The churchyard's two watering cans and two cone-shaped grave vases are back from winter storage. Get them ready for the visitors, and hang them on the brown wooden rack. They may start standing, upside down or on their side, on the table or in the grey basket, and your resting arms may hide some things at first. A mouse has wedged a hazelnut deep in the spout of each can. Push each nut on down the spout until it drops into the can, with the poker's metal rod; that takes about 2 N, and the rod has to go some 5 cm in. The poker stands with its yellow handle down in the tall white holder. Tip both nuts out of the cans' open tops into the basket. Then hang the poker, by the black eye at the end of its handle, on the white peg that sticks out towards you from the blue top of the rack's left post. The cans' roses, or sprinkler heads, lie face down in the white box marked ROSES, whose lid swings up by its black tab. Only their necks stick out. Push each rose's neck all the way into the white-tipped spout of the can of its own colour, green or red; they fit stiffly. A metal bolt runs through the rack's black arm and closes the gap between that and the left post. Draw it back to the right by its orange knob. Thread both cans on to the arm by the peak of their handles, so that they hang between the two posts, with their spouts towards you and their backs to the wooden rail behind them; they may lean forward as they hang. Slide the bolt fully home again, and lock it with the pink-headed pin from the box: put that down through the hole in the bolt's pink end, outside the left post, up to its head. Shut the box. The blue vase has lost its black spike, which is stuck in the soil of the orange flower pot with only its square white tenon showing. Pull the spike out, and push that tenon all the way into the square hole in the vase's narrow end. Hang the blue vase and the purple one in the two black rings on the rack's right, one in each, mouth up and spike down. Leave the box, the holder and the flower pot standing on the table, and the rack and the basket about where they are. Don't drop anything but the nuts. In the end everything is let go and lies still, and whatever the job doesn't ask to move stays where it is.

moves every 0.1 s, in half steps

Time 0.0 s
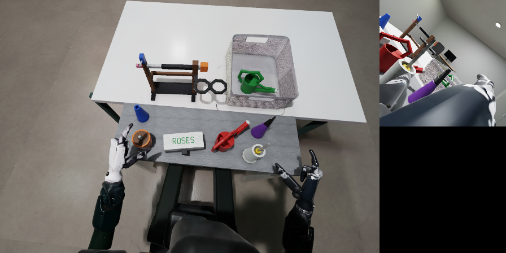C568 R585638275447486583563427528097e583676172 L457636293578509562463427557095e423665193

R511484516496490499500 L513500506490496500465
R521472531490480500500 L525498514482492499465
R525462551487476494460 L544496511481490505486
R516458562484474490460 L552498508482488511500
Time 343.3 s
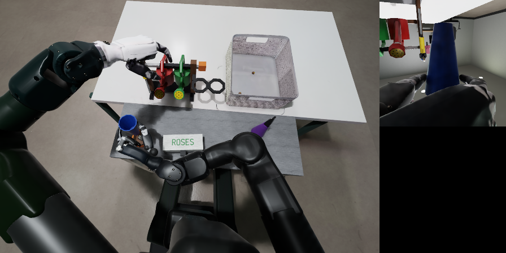C568 R448629300471504596404498471052e541618278 L480596333551586497556470577051e400577271

R503510504
R503506504
R503506506
R503506506
R503506504
R503506504
R503506504
R503506504
R503506506
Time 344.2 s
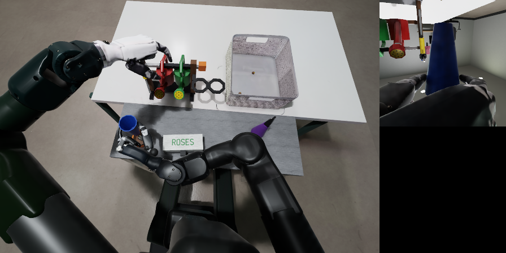C568 R448629300471504596404499471052e541619278 L480596333551586497556470577051e400577271

R503504504
R501502504
R501502504
R503502504
R502502502
R502504502
R503504504
R503502504
R503502504
hold
R502502502
hold
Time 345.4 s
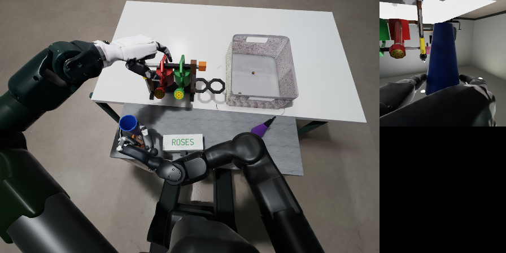C568 R448630301471504596404500471052e541619278 L480596333551586497556469577051e400577271

hold
hold
R500510500502502500490
R499516496
R499520494e502542488
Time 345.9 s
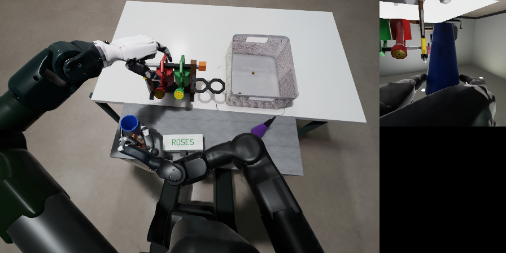C568 R449631301472502596404501472052e541621278 L480596333551586497556469577051e400577271

R497516492500500502490e504544487
R499520496
R497522496
R495518495
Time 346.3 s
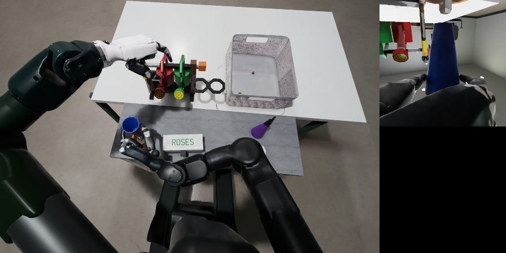C568 R449634301473502596404500473052e542626276 L480596333551586497556469577051e400577271

R495514495e500528490
R497506494e503524491
R500506498
hold
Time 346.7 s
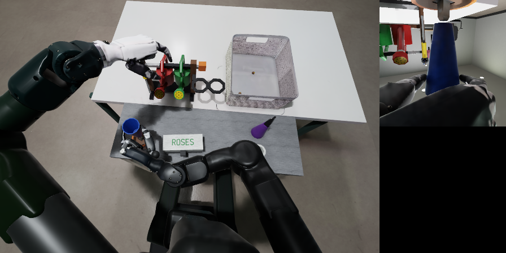C568 R449635300473502596404500473052e542629275 L480596333551586497556469577051e400577271

hold
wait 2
R495492497
R495484495498500500490
R495494493
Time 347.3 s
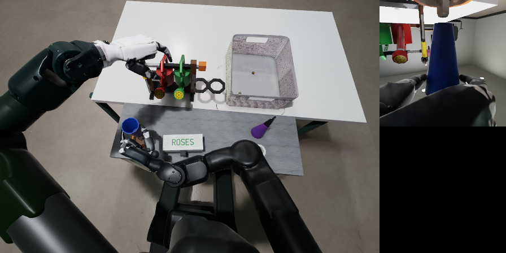C568 R448634300473503596404500473052e542629275 L480596333551586497556469577051e400577271

R495504493
R497514496
R500510498e503518493
R500504498e503514495
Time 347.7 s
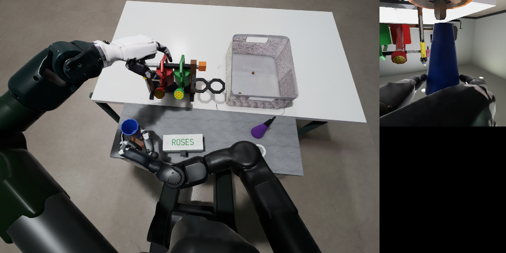C568 R448635299472502596404500472052e542630275 L480596333551586497556469577051e400577271

R500504498
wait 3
R498502500
R500506500
R500510500
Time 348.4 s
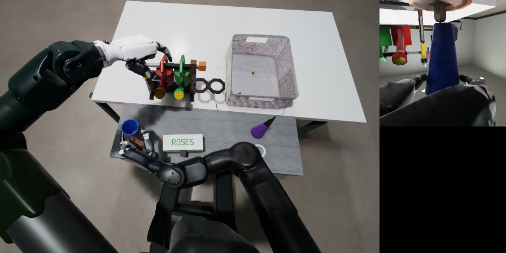C568 R448636299473503596404499473052e542631274 L480596333551586497556469577051e400577271

R500512500
R501508504498492502490
R501508508496486503490
R504506510496486503490
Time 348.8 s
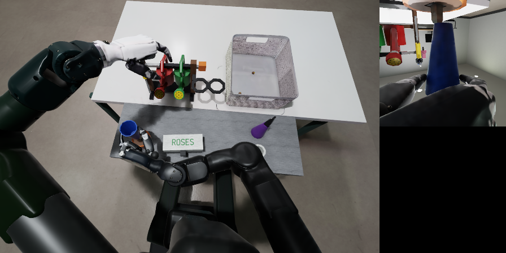C568 R447636299466502594406500466052e543632274 L480596333551586497556469577051e400577271

R501506508496488501490e522512500
R500508502498500500490e505520493
R504510499498512500490
R503510495498520498490
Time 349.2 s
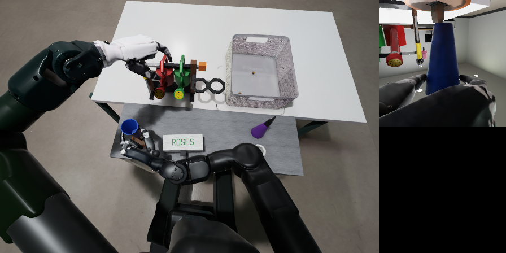C568 R448636300468502595405499468052e544634273 L480596333551586497556469577051e400577271

R500508488498524498490
R502508489498520498490
R503510491496514499490
R504510499498502498490
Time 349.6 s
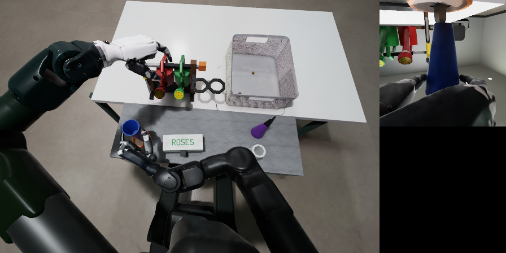C568 R448636299480502598402498481052e540636272 L480596333551586497556469577051e400577271

R503510506498492498490
R499508508498480498490
R502510512498474500490
R501512508496490501490
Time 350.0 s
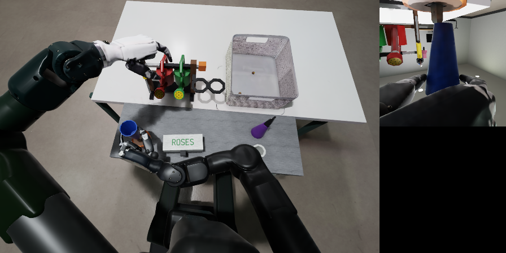C568 R447636299468502595405499468052e543635273 L480596333551586497556469577051e400577271

R503514506496508501490
R499516496496510501490
R500516490
R505518495
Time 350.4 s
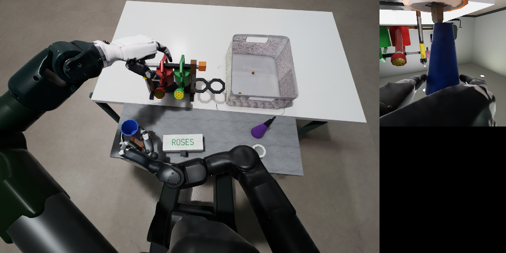C568 R448636299472502596404497472053e542635272 L480596333551586497556469577051e400577271

R508520499
R507520505
R503522508
R501520504
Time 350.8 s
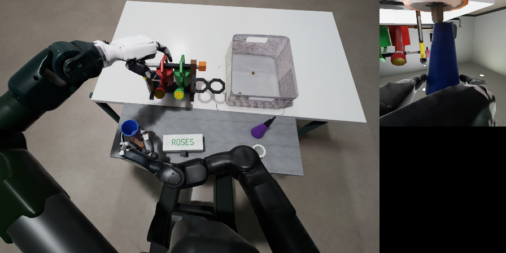C568 R448636299472501596404497472053e542636272 L480596333551586497556469577051e400577271

R500520500
R500520498
R502520500
R502520502
R502520502
R504520501
R504520501
R502520502
R502520500
R506516501495492497490
R511510502495486497490
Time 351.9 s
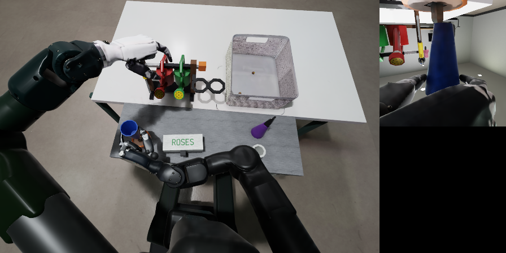C568 R447636299469501595405498469053e543635273 L480596333551586497556469577051e400577271

R510512500495498497490
R508512497496510499490
R505512495496516499490
R503512495497516496490
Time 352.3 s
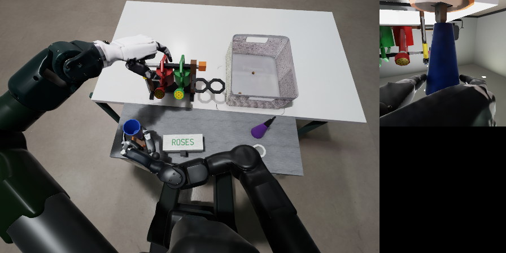C568 R449636299475502597403498475053e543635273 L480596333551586497556469577051e400577271

R499514494498502498490
R497516494498488498490
R500510500498490498490
R507502507
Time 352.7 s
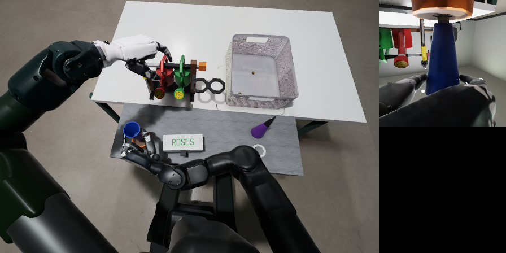C568 R449639298472503596404501472053e543636272 L480596333551586497556469577051e400577271

hold
hold
hold
R500486500
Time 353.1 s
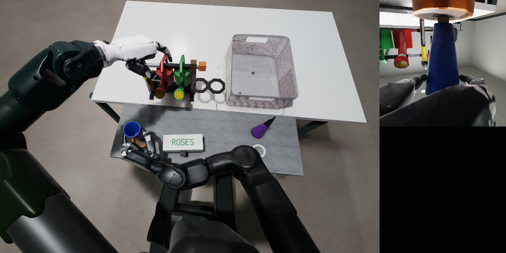C568 R449638299472504596404501472053e543635273 L480596333551586497556469577051e400577271

R500474500
R496470503
R495472505
R495492505500500502490
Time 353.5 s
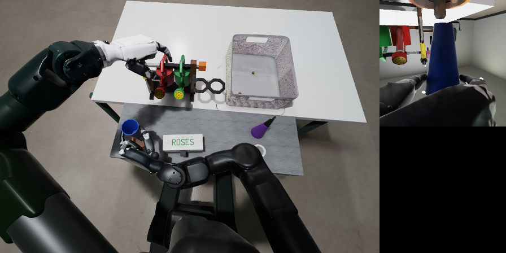C568 R448634299472504596404498472053e543633274 L480596333551586497556469577051e400577271

R496506503
R496516503
R498510500
hold
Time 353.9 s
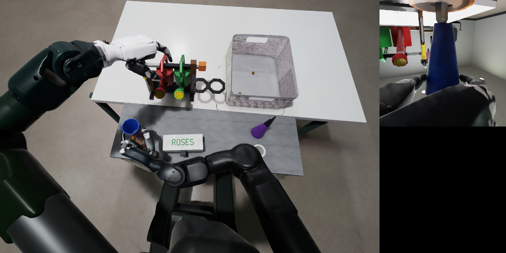C568 R448636300472504596404499472053e543634273 L480596333551586497556469577051e400577271

R497498496
R497498496
R497498496
hold
R497498496
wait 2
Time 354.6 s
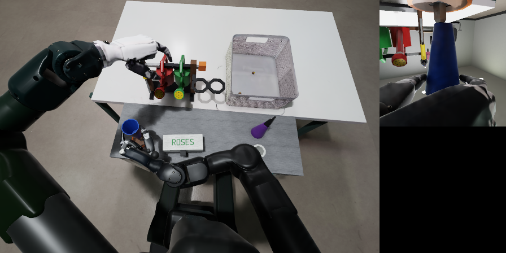C568 R448636300472504596404498472053e543634273 L480596333551586497556469577051e400577271

hold
hold
R500504500
R500506500
R498510500
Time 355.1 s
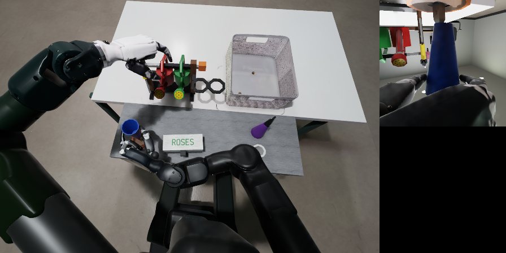C568 R448636300472503596404498472053e543634273 L480596333551586497556469577051e400577271

R498512502
R500512500
R500510500
R500510500
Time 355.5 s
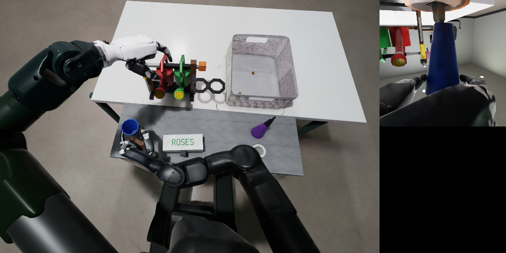C568 R448636300472503596404497472053e543635273 L480596333551586497556469577051e400577271

R502510500
R502510502
R502510502
R500510500
R500510500
R502510502
R500510500
R502510500
R502510502
R500510502
R500510500
R502510500
R502510502
R502510502
R500510500
R500510500
R502510502
R502510502
R502510500
R502510502
R500510502
R500510500
R504510501498494498490
R507510503498486498490
R509510503497498496490
R511510504499514496490
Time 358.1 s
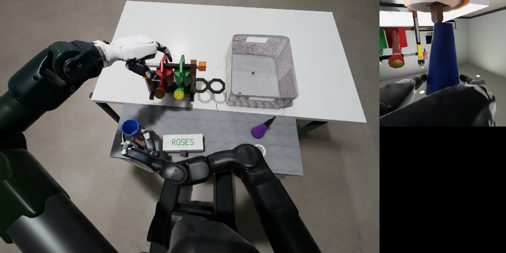C568 R448636299467503594406496467053e545635273 L480596333551586497556469577052e400577271

R506510501499518496490
R499510496499516494490
R499512496499502494490
R497512494501490494490
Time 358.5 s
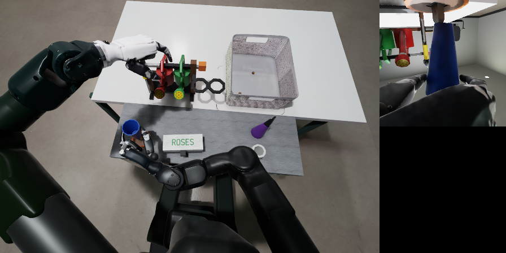C568 R448636299474503597403495474053e542636272 L480596333551586497556469577052e400577271

R500512500501492494490
R505512505499498494490
R505512503
R502512502
R502512502
R502512502
R502512502
R502512502
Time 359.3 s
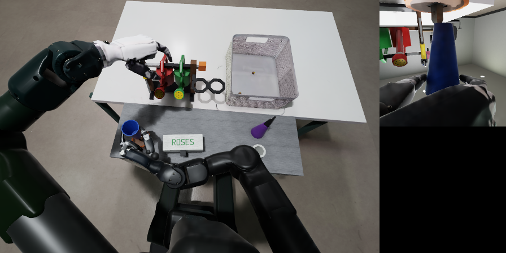C568 R448636299472503596404496472053e543635273 L480596333551586497556469577052e400577271

R502510502
R502510502
R502508502
R500504502500492498490
R499500504500486498490
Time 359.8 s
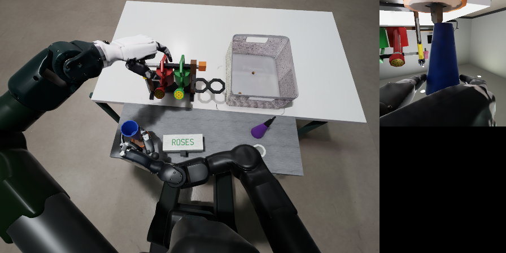C568 R448636298469503595405497469053e543635273 L480596333551586497556469577052e400577271

R506502509498500498490
R510502513500514498490
R501502508500518498490
R492502501502516498490
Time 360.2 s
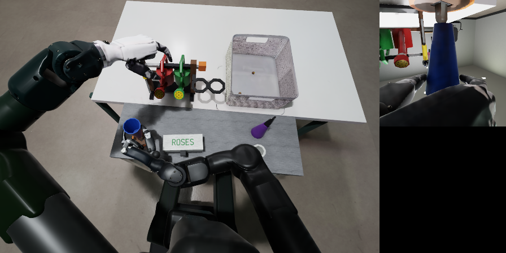C568 R449636300474504596403496474053e543635273 L480596333551586497556469577052e400577271

R494502499502504498490
R497504496502490498490
R502504498502492498490
R505504503
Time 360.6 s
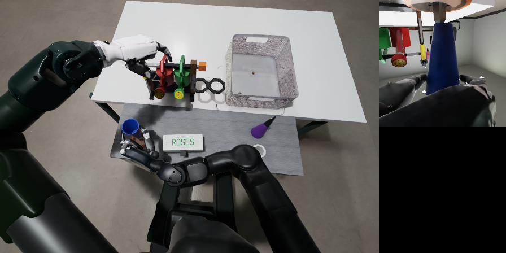C568 R448636300472503596404497472053e543635273 L480596333551586497556469577052e400577271

hold
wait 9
R504498499500492498490
R506494499500486498490
R506494501500498500490
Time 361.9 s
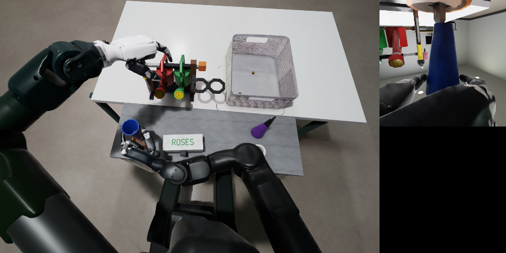C568 R448636299467504594406498467053e545634274 L480596333551586497556469577052e400577271

R502496500500512500490
R499496496500516500490
R497494492502514500490
R497496494502502500490
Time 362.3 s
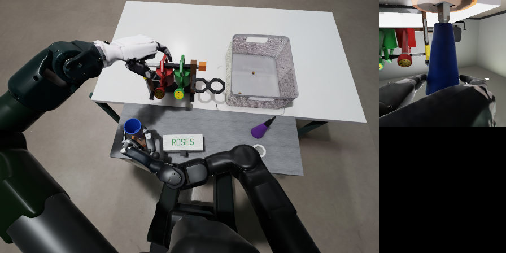C568 R450636300476504597403497476053e542635273 L480596333551586497556469577052e400577271

R495498495502488500490
R498496498502490500490
R505492507
R501486504
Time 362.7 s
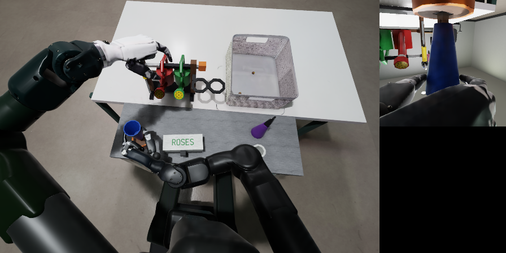C568 R449638299472505596404499472053e544635273 L480596333551586497556469577052e400577271

R498484500
R498482500
R498482500
R498484500
R498484500
R498484500
R498484500
R500484502
R500488502
R500490500
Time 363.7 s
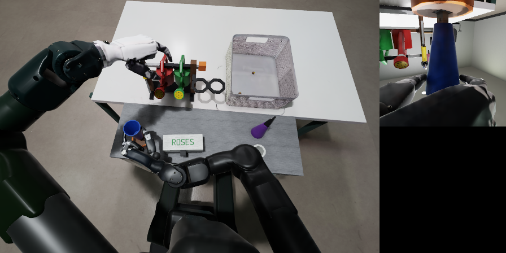C568 R449637299472505596404499472053e544635273 L480596333551586497556469577052e400577271

R498490498
R498492500
R500492500
R500492500
R500492500
R500492500
R500492500
R500492500
R500492500
R500492500
R500494500
hold
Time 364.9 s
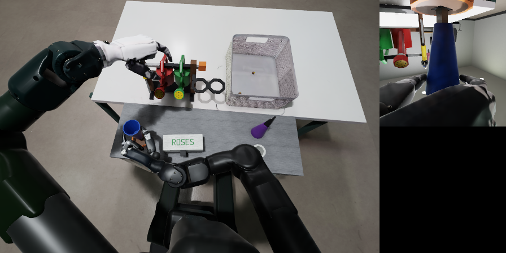C568 R449637299472504596404498472053e544635273 L480596333551586497556469577052e400577271

hold
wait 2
R498504500500494500490
R496506501500486500490
R499506508500498498490
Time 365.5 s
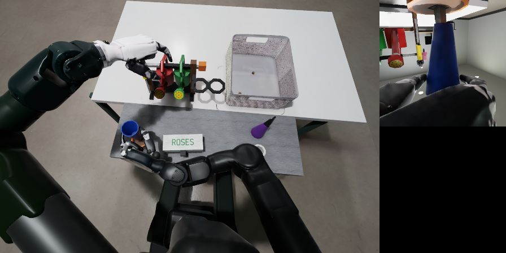C568 R448636298466504594406497466053e545634273 L480596333551586497556469577052e400577271

R505506515500512498490
R497508507499518496490
R487508496499518496490
R487508496501502496490
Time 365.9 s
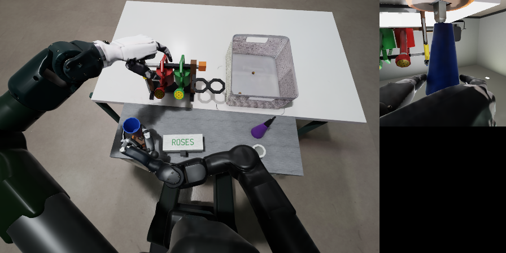C568 R448636300475504597403496476053e542635273 L480596333551586497556469577052e400577271

R494508499499488496490
R503510506499492496490
R510510509
R504508501
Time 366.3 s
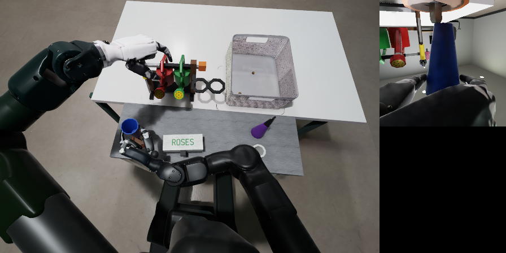C568 R448636300471503596404497471053e543635273 L480596333551586497556469577052e400577271

R502508502
R502510502
R502508502
R502508502
R500508502
R502508502
R502508502
R502508502
R502508502
R502508502
R500508502
R500508500
R500506500
R500506500
R500506500
R500506500
R500506500
R500506500
R500506500
R500506500
R500506500
R500504500
R500504500
R500504500
R504500499500494498490
R508496499500486498490
R508496499500498498490
R506498497500512500490
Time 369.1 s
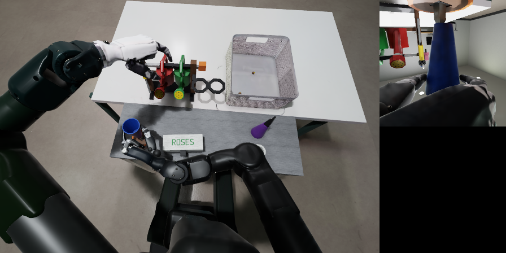C568 R449636300468504595405497468053e545634274 L480596333551586497556469577052e400577271

R501498494502516500490
R498498490504514497490
R497498492502502498490
R493500493502488498490
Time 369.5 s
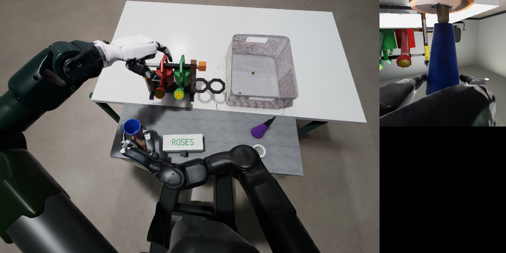C568 R449637299474505597403497474053e542635273 L480596333551586497556469577052e400577271

R495498497502490498490
R503492504
R500486502
R500486500
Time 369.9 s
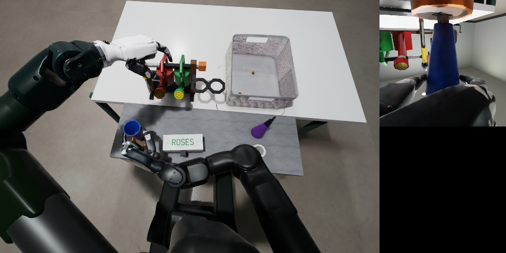C568 R449638299472506596404499472053e543635273 L480596333551586497556469577052e400577271

R500486500
R500486500
R498484500
R498484500
R498488500
R498488500
R498488500
R500488500
R500488500
R500492500
R500492500
R498492500
R500492500
R500492500
R500492500
R498492500
R500492500
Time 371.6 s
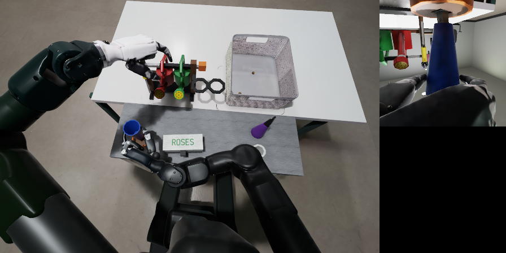C568 R449637299472506596404498472053e543635273 L480596333551586497556469577052e400577271

R500494500
R500494500
R500494500
R500494500
R500498498
R500502498
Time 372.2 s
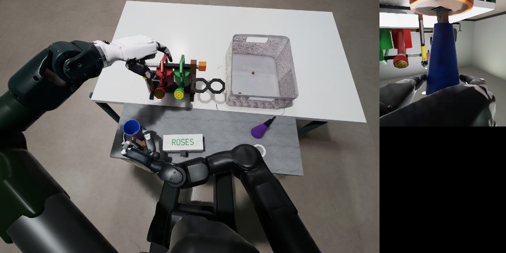C568 R449637299472505596404498472053e544635273 L480596333551586497556469577052e400577271

R502506500
R503506504
R499508504
R496508503
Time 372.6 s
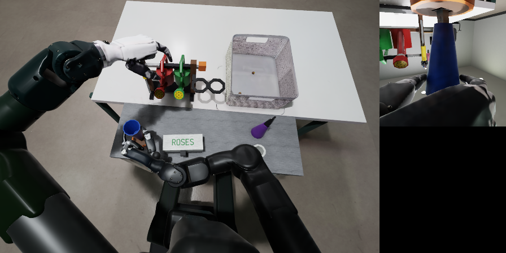C568 R449637300471504596404499472053e544635273 L480596333551586497556469577052e400577271

R498506500
R500504498
hold
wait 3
R500502500
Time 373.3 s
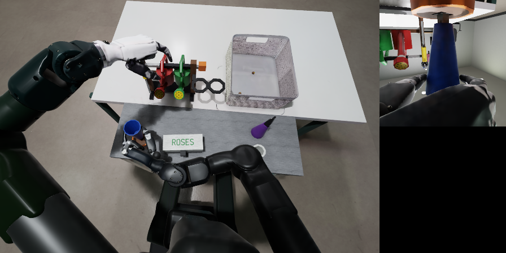C568 R449638300472504596404499472053e544635273 L480596333551586497556469577052e400577271

R500504502
R498504502
R494506503
R496506499
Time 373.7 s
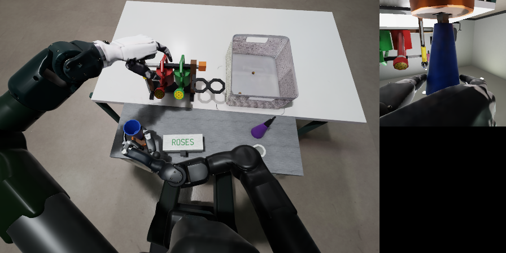C568 R449638300472504596404498472053e544636273 L480596333551586497556469577052e400577271

R497508494
R499508496
R502508500
R500508500
R500508500
R500506498
R500506498
R500508498
R500508500
R500506500
R500506498
R500506498
R500508498
R500508500
R500506498
R500506498
R500506498
R500508500
R500508500
R500506498
R500506498
R500506498
R500506498
R500506498
R500506500
R500504500
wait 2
R498514500
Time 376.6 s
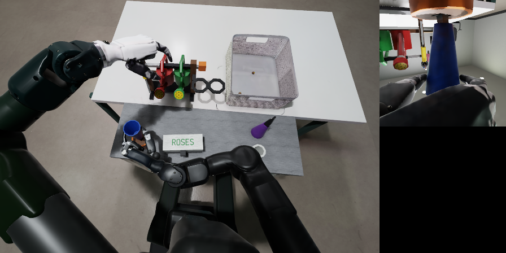C568 R449638300472504596404498472053e543636272 L480596333551586497556469577053e400577271

R500522500
R500522500
R500518500
R500524502
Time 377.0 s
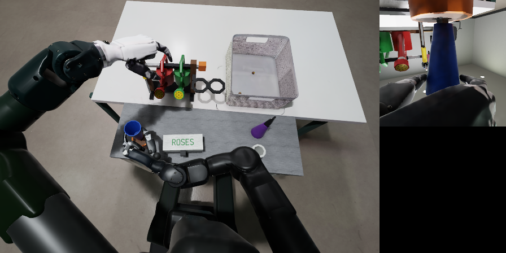C568 R449639300472502596404496472053e544638272 L480596333551586497556469577053e400577271

R500530502497500494490
R500534502497500492490
R502540500496500490490e502522488
R502536500496500490490e504522487
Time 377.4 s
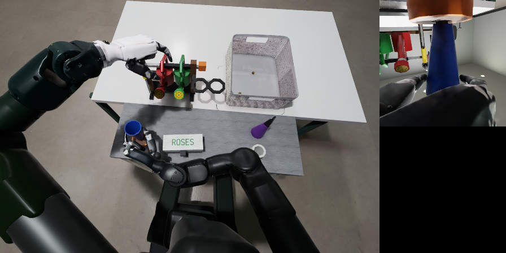C568 R449640300472502596404495472053e544639271 L480596333551586497556469577053e400577271

R502534500494502491490
R500532498496502490490
R500530498498500488490
R500530498498500488490
